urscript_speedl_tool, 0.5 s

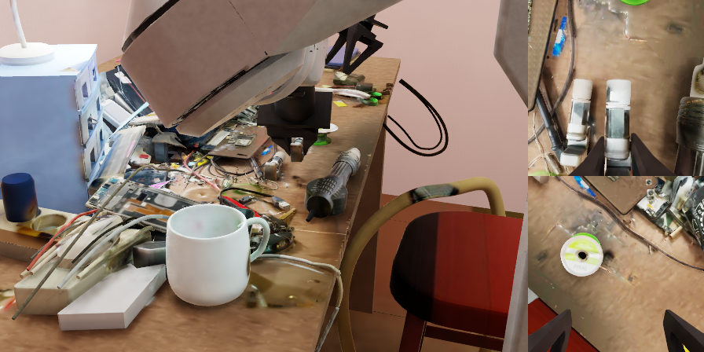R 129 316 1241, -39 90 -19, -43 0 90, 69. L 51 389 1010, 8 87 49, 99 -1 -14, 20. Camera 439, 0 40 92, 100 0 0

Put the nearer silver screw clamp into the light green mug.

speedl(in_tool([0.000, 0.000, 0.000, 0.00, 0.00, 0.00]), a=5) # right
rq_move(55) # right
speedl(in_tool([0.015, -0.013, -0.035, 0.00, 0.00, 0.01]), a=5) # left
rq_move(236) # left
